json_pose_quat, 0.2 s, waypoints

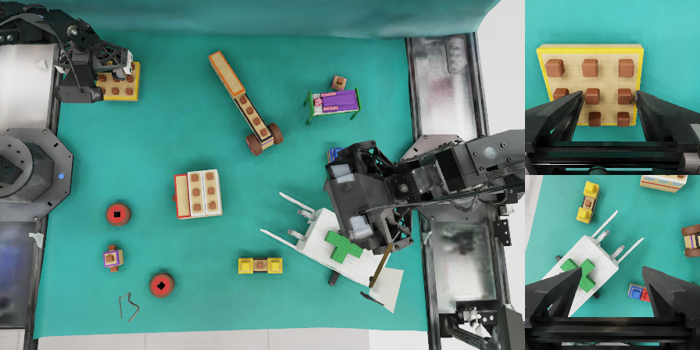R -96 -158 277, -13 41 -90, 95 30 0, 65. L 235 311 28, 0 0 -100, 0 100 0, 53. Camera -145 -12 826, 18 -5 -98, 0 -100 5
{"right": {"position": [-0.096, -0.158, 0.277], "rotation": [0.178, -0.578, -0.786, -0.131], "gripper": 0.065}, "left": {"position": [0.235, 0.311, 0.028], "rotation": [0.002, 0.000, 1.000, 0.000], "gripper": 0.053}}

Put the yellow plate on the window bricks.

{"right": {"position": [-0.096, -0.157, 0.278], "rotation": [0.177, -0.578, -0.786, -0.130]}, "left": {"position": [0.235, 0.311, 0.027], "rotation": [0.001, 0.003, 1.000, 0.003], "gripper": 0.000}}
